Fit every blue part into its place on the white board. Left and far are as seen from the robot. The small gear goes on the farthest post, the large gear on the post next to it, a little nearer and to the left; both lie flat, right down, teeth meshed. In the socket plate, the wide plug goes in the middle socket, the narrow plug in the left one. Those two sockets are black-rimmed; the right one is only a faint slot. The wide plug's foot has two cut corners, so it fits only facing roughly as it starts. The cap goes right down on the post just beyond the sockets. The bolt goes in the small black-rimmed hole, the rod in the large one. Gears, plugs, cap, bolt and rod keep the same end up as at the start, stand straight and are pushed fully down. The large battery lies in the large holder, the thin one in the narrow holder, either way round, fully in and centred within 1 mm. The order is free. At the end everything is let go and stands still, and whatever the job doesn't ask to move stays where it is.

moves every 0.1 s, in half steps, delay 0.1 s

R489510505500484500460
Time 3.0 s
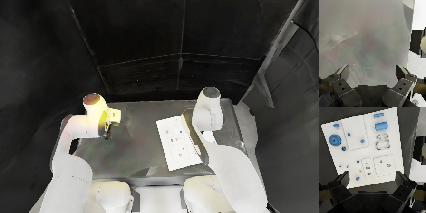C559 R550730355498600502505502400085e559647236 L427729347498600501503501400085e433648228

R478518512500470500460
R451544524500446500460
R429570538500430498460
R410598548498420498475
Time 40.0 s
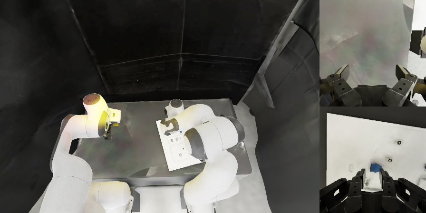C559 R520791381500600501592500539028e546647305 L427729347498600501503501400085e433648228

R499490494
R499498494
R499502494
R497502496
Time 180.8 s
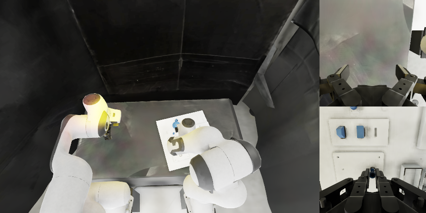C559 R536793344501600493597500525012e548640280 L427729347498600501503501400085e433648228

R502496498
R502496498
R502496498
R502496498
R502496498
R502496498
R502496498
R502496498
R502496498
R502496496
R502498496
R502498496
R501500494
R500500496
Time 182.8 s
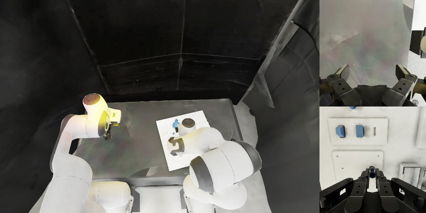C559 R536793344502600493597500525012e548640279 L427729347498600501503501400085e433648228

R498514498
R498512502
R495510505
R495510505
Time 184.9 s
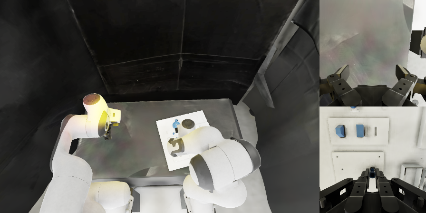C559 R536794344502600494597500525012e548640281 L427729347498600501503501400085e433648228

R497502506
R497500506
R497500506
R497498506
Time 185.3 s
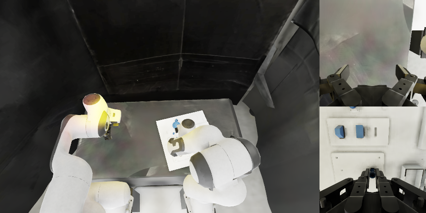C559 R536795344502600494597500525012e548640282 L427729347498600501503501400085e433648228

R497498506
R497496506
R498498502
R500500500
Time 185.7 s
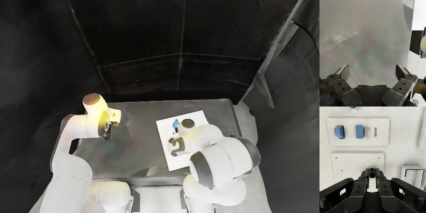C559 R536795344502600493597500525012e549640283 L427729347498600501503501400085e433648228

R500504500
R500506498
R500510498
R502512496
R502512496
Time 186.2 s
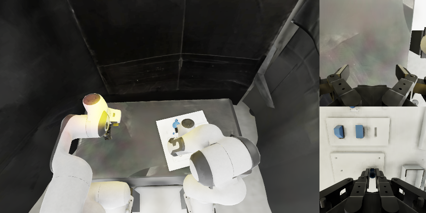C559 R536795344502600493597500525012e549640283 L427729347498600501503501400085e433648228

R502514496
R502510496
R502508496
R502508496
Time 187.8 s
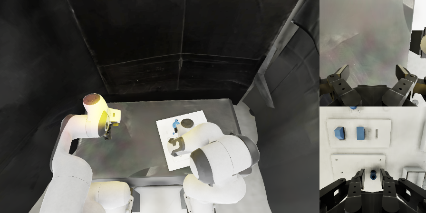C559 R535796345502600493597500525029e549640284 L427729347498600501503501400085e433648228

R507454493
R511438495498500500500
R515424496498500500500
R538422519496498500500
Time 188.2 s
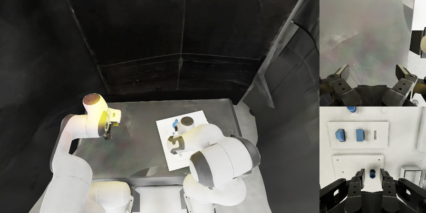C559 R536792346503600491597499524029e549640281 L427729347498600501503501400085e433648228

R560424539496498500500
R585444562494496501500
R604464577492496501500
R609482579488496501500
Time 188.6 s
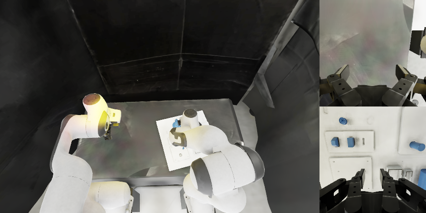C559 R545783355505599490597498523029e550639278 L427729347498600501503501400085e433648228

R603498579486496502500
R583512566484494502500
R566520558483494504500
R540526535487494505500
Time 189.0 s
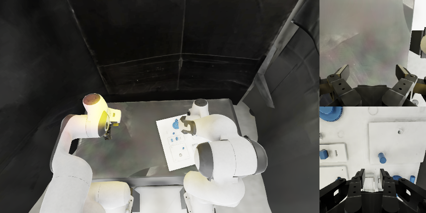C559 R560783366506599485597498523029e554641287 L427729347498600501503501400085e433648228

R522524519492494503500
R512514503494492501500
R507502495496492502500
R505492495498494500500
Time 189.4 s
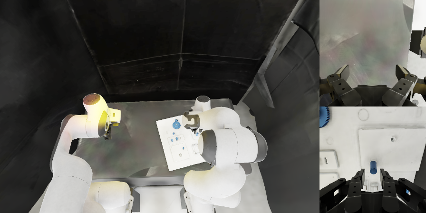C559 R562787369505598482597500523029e558643296 L427729347498600501503501400085e433648228

R505488493
R505488493
R505488493
R505488493
R505488493
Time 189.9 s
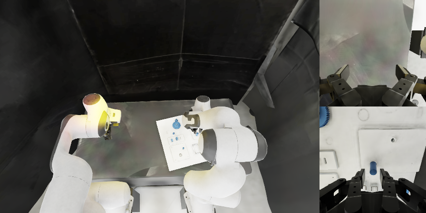C559 R562787369505598482597500524029e558643296 L427729347498600501503501400085e433648228

R503488492
R499490494
R497492496
R495496495
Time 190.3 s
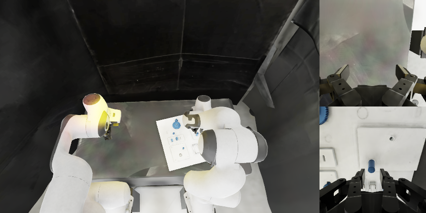C559 R563786369505598481597500525029e558643295 L427729347498600501503501400085e433648228

R497500496
R499504494
R501504494
R500504496
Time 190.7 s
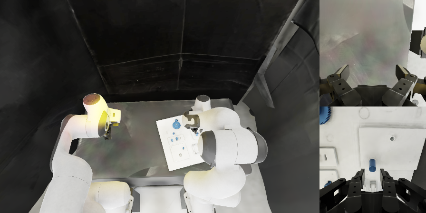C559 R562785369506598481597499526029e558642295 L427729347498600501503501400085e433648228

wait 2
R498500504
R498500504
R498500504
R498500504
hold
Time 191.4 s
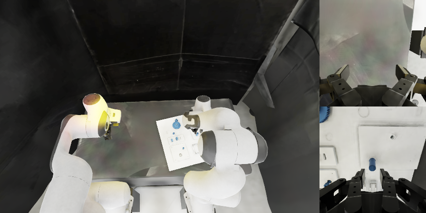C559 R563786368506598481597499526029e558642294 L427729347498600501503501400085e433648228

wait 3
R498510500
R498520502
R498520502
R500526502
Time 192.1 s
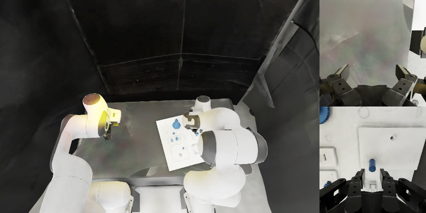C559 R562786368505598482597499526029e558642295 L427729347498600501503501400085e433648228

R500530502
R500534504
R502538504
R501534506
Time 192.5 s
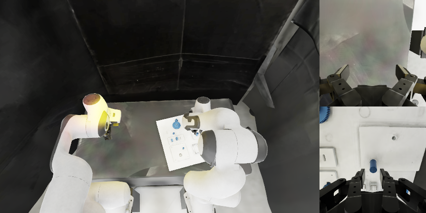C559 R562788368505598483597500526029e558643296 L427729347498600501503501400085e433648228

R503532506
R505532507
R507526507
R507522507
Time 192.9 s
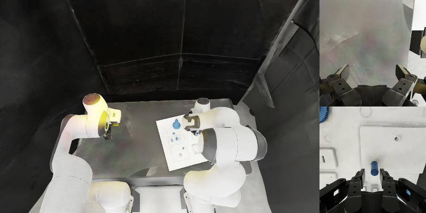C559 R562790368504598482597501526029e559643297 L427729347498600501503501400085e433648228

R507520507
R507518507
R507516507
R505516507
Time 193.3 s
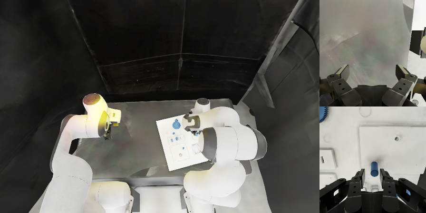C559 R562791368504598482597501526029e559643298 L427729347498600501503501400085e433648228

R505512509
R503506510
R501502508
R502498504
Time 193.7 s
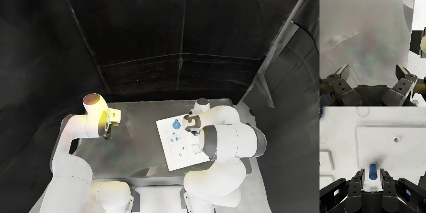C559 R562793369505598481597500525029e560644301 L427729347498600501503501400085e433648228

R500496500
R500494498
R500496496
R500496496
R500496496
R500496496
R500496496
R500496496
R500496496
R500496496
R500496496
R500496496
R500496496
R500496498
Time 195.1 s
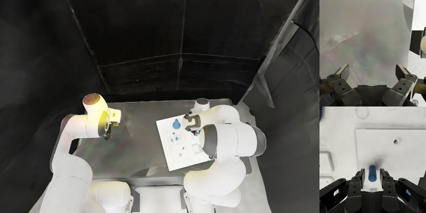C559 R562793369505598481597500525029e560645301 L427729347498600501503501400085e433648228

R500496498
hold
hold
hold
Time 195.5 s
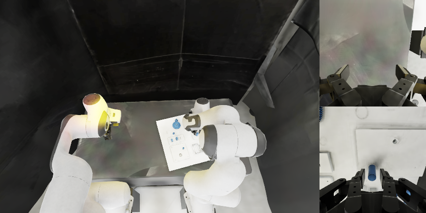C559 R563792369505598481597500525029e560644301 L427729347498600501503501400085e433648228

hold
hold
hold
R500500502500500502471
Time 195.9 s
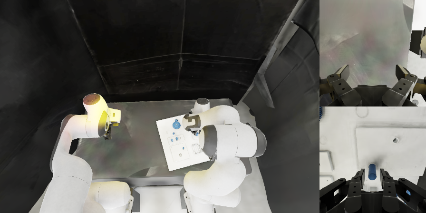C559 R563792368505598481597500525029e560644301 L427729347498600501503501400085e433648228

R500500502500500500471
R500500502500500500471
R500500500500500500485
R500490500500500500485
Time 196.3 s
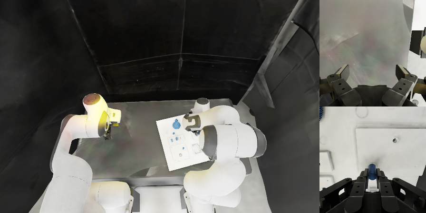C559 R563792369505598481597499525015e560644300 L427729347498600501503501400085e433648228

R500480500500500500485
R500466500
R498454500
R493444495
R486440486
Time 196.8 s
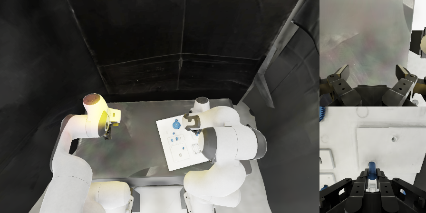C559 R563788368507598481597498526015e558643296 L427729347498600501503501400085e433648228

R466450466
R444462443501500506490
R435476434501500508490
R429484423501498506490
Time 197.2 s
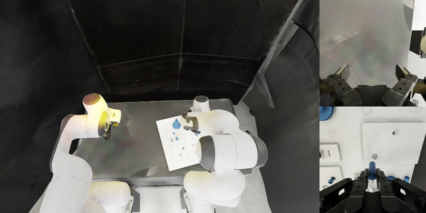C559 R560782365508598481597497524015e555641289 L427729347498600501503501400085e433648228

R427488421501498506490
R425492421501498506490
R423492422
R423492422
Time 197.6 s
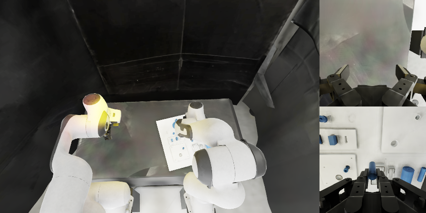C559 R549782352507598480596499526015e550639278 L427729347498600501503501400085e433648228

R424492425
R424496425503504504490
R430500429503504504490
R437502436503504504490
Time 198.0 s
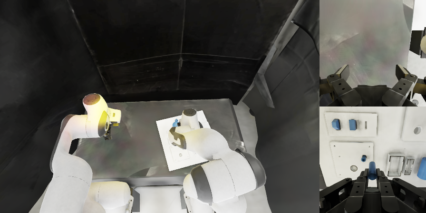C559 R541782343506598481596499527015e548639269 L427729347498600501503501400085e433648228

R449502452
R460510465503504504490
R466516478503504504490
R470520484503504504490
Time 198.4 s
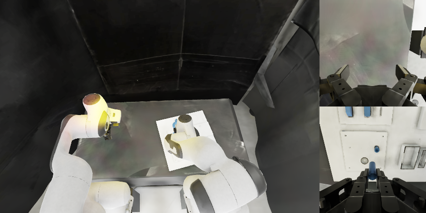C559 R535783335507598481596498527015e547640263 L427729347498600501503501400085e433648228

R469522488503504506490
R469522490501504506490
R469520492501504506490
R470522496501504508490
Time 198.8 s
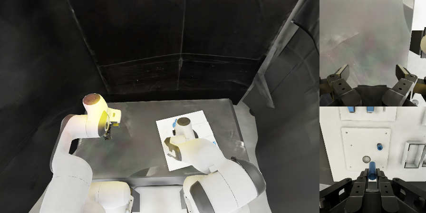C559 R534785333508598482596497527015e546640262 L427729347498600501503501400085e433648228

R472526501501504508490
R474530501499504508490
R474528501499504508490
R474524501497504508490
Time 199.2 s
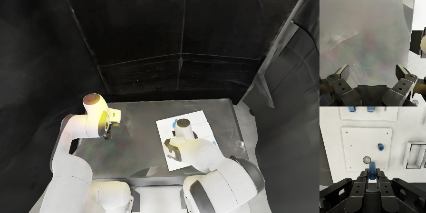C559 R534786332508598483596497527015e546640263 L427729347498600501503501400085e433648228

R476518501497504506490
R475514503499504506490
R475512505499504506490
R477510507499504506490
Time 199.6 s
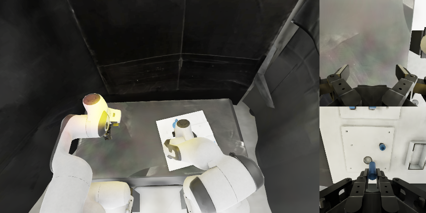C559 R533788332507598482596498527015e546640266 L427729347498600501503501400085e433648228

R477510503499504506490
R481506504497502506490
R486504502
R492500503
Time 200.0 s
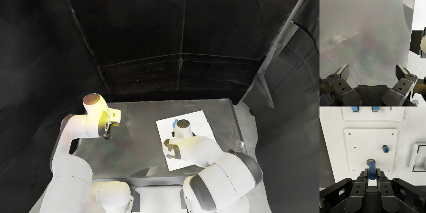C559 R531789332505598481597500525015e546639268 L427729347498600501503501400085e433648228

R498498504
hold
R504496500
R504498498
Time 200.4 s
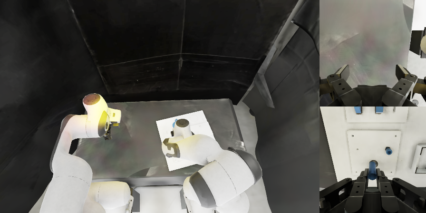C559 R530789332504598481597501525015e546639270 L427729347498600501503501400085e433648228

R504498498
R504498498
R504498498
R504498498
R504498498
R504498498
R502498498
R502498498
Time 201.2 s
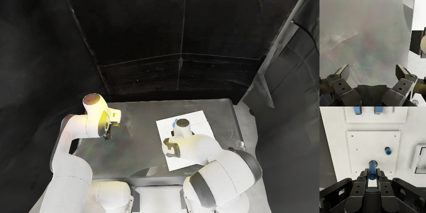C559 R530789333504598481597501525015e547639270 L427729347498600501503501400085e433648228

R502498498
R502498498
R502498498
R502498498
R504504497
R505508495
R505510495
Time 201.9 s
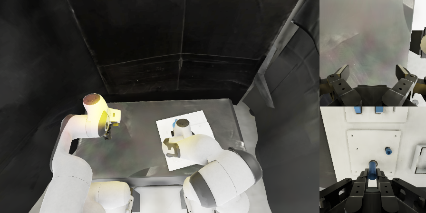C559 R531790332504598481597501525015e547639270 L427729347498600501503501400085e433648228

R504508498
R502506500
R502506504
R500504504
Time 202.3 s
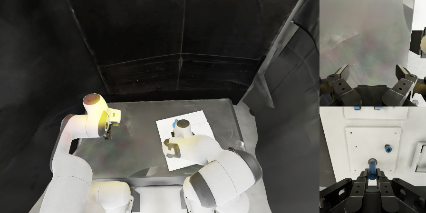C559 R531790331504598480597501525015e547639270 L427729347498600501503501400085e433648228

R499504506
R500504504
R500504502
R500504500
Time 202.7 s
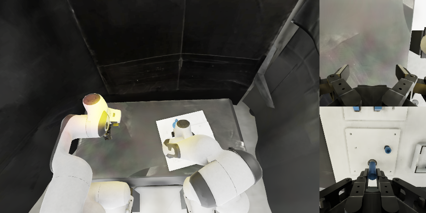C559 R531790332504598481597501525015e547639270 L427729347498600501503501400085e433648228

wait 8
R498502502
R496502503
R495502505
R495502507
R495502507
R495502505
R495502505
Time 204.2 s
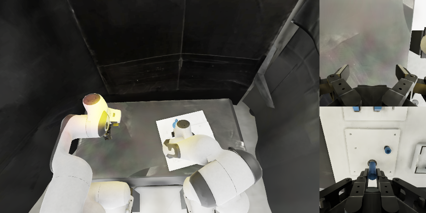C559 R531790332504598482597501525015e547639270 L427729347498600501503501400085e433648228

R495502505
R498500504
R498498504
R498498504
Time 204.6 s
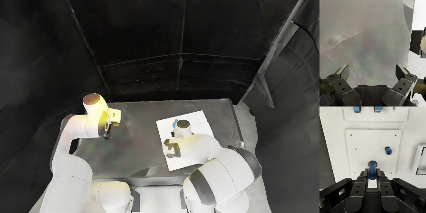C559 R531791332504598481597501525015e547639271 L427729347498600501503501400085e433648228

R498498504
R500498502
R500500502
R500504500
R500508500
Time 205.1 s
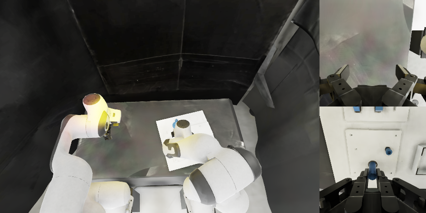C559 R531791332504598481597501526015e547639272 L427729347498600501503501400085e433648228

R500510500
R500512498
R500512498
R500512498
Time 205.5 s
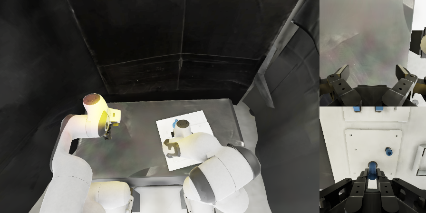C559 R531792332504598481597501526015e547639273 L427729347498600501503501400085e433648228

R500510498
R500508498
R500508498
R500508498
R500508498
R500508498
R500508498
R500508498
R500504498502502500518
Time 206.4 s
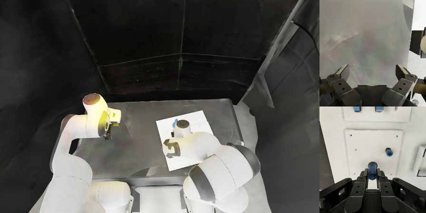C559 R531792332504598481596501526015e547639274 L427729347498600501503501400085e433648228

R500498498500500500518
R500498498500500500518
R500500498500500500510
R505488495
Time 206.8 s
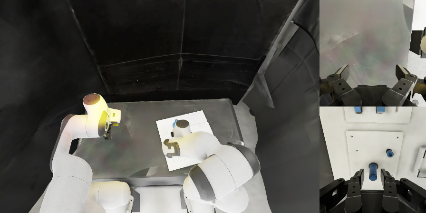C559 R530792333504598481596501527033e547639274 L427729347498600501503501400085e433648228

R507478493
R507464493
R509452493
R515440494
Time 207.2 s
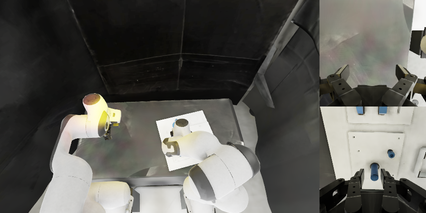C559 R529791333504598479596502527032e547639272 L427729347498600501503501400085e433648228

R519434492508502501500
R552440500512504501500
R582450506514504504500
R618466508514504504500
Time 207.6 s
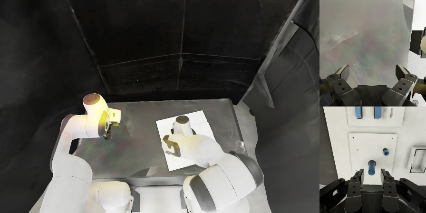C559 R532784336504598482596501526032e547640265 L427729347498600501503501400085e433648228

R646480509512504503500
R664488513512504501500
R665492518514504502500
R661494519514502502500
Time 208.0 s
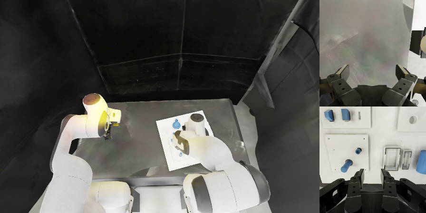C559 R553781340502599486597502524032e548640262 L427729347498600501503501400085e433648228

R655496518514502502500
R651500518512502501500
R646504521510502501500
R636522524510502501500
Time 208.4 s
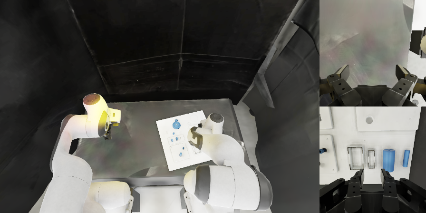C559 R576780344502600493597500523032e551639266 L427729347498600501503501400085e433648228

R628540527510500503500
R594562519508500503500
R565578510508500503500
R534572502
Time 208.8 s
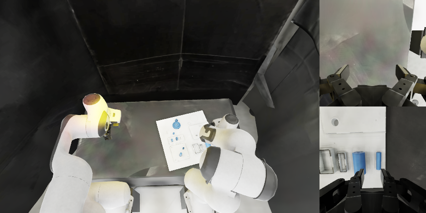C559 R592786348501600499598500521032e558639277 L427729347498600501503501400085e433648228

R514560498
R506534497
R506510497
R508496497
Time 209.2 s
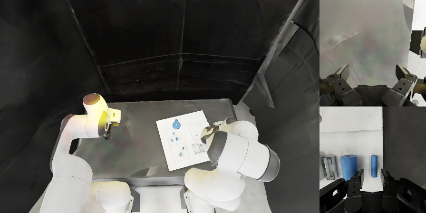C559 R593795349499600498598501521032e564641288 L427729347498600501503501400085e433648228

R508490497
R507490495
R507490493
R505490493
